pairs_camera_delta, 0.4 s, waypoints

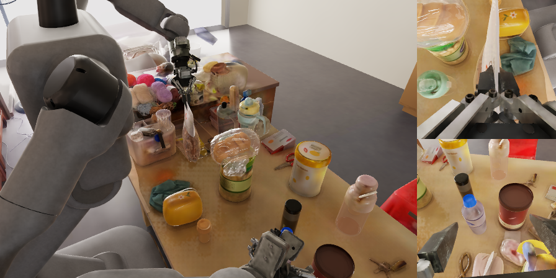R 181 256 645, 50 11 86, 78 37 -50, 88. L -77 -114 1088, 15 99 4, -97 15 -18, 5. Camera 760, 0 -80 -59

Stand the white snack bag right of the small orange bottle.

L: position x=-5 y=+93 z=-127 rotation rx=-0.3 ry=-0.1 rz=+1.1 grip=-5
